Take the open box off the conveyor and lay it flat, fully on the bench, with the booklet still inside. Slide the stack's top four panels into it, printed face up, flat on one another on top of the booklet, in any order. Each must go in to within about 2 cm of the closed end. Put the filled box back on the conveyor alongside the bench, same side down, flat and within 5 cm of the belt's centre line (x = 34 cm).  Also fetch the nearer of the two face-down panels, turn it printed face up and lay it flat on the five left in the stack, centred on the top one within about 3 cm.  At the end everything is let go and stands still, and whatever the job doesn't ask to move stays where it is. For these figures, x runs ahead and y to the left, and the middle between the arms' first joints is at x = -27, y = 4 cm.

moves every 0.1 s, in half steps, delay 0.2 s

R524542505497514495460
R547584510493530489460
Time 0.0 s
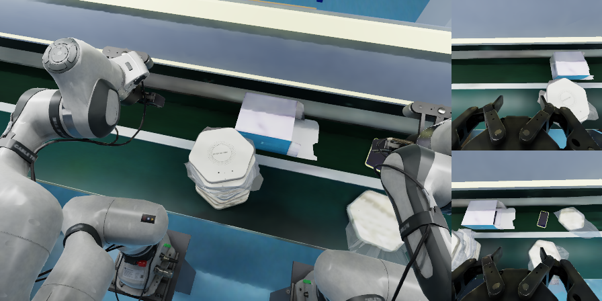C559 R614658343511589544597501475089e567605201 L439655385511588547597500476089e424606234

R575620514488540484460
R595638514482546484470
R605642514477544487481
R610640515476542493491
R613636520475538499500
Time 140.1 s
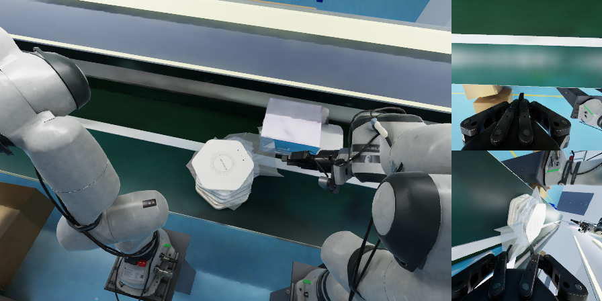C559 R551705363420551531444418490045e574579272 L319677393497598483598500480000e411587327

hold
L500500500500500500540
L500500500500500500540
L500500500500500500540
L500500500500500500540
L500500500500500500537
L500500500500500500527
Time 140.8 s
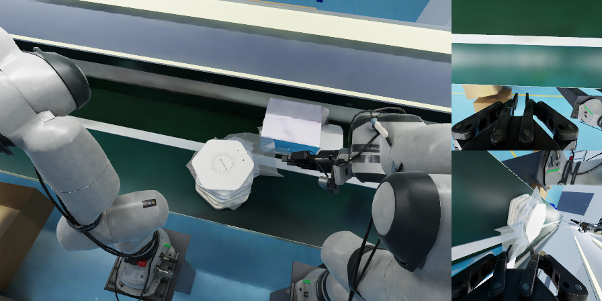C559 R551705363420551531444418490045e574579272 L319677393497598483598500480032e411587327

L500500500500500500518
L500500500500500500508
hold
hold
hold
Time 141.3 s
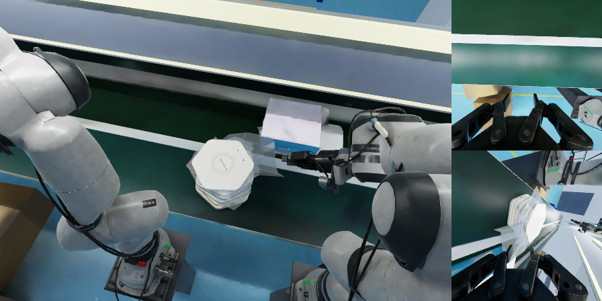C559 R551705363419551531444418490045e574579272 L319677393497598483598500480060e411587327

hold
hold
hold
hold
hold
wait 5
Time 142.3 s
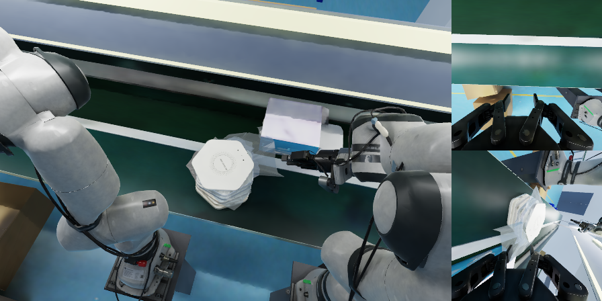C559 R551705363419551531444417490045e574579272 L319677393497598483598500480060e411587327

hold
hold
hold
hold
hold
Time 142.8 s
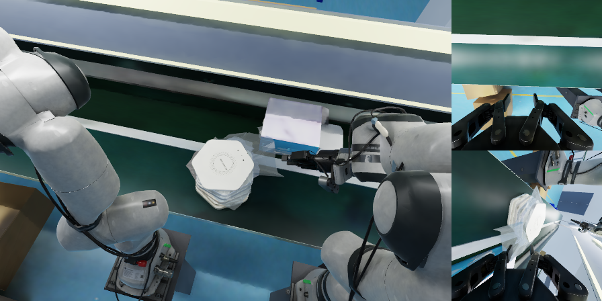C559 R551705363420551531444418490045e574579272 L319677393497598483598500480060e411587327

hold
hold
hold
hold
hold
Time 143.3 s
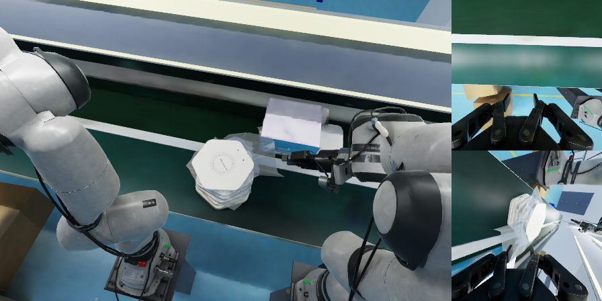C559 R551705363420551531444418490045e574579272 L319677393497598483598500480060e411587327

done
